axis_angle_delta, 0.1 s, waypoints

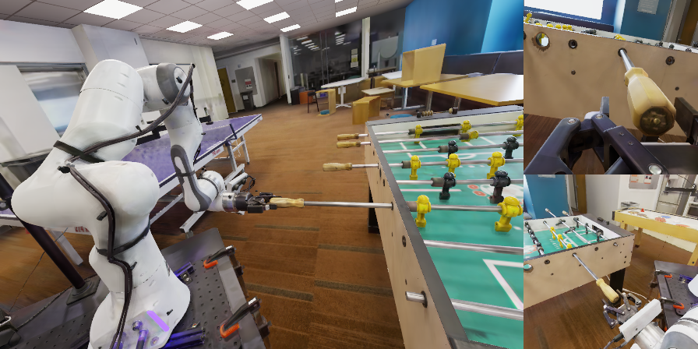R 437 163 70, 71 -70 1, -70 -70 15, 66. Camera 170 -440 490, 32 85 -41, 89 -42 -19

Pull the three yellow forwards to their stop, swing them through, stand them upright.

position: -0.2 -0.5 0.2; rotation: -0.30 0.61 -0.73 1.1; gripper: 6.5
